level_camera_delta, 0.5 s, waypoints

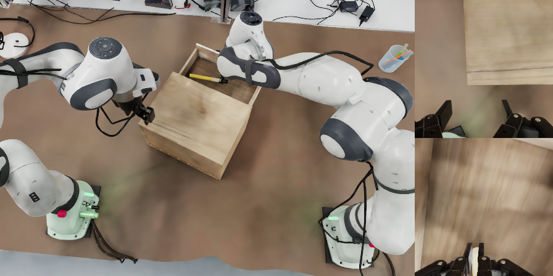R 69 1010 685, -19 98 3, -20 -1 -98, 13. L -223 871 440, 0 100 1, 90 0 -45, 70. Camera 1164, 1 92 39, 100 -1 0

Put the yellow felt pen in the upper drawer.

R501500498500500500487 L500499500499501500501
